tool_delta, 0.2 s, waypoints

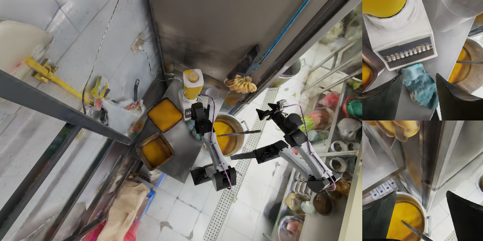R 501 943 341, -40 25 88, 91 0 41, 83. L 110 970 313, 9 71 70, 100 -5 -8, 53. Camera 1156, -1 96 26, 100 1 0

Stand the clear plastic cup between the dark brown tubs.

R500500500500500500501 L538532512481510523495
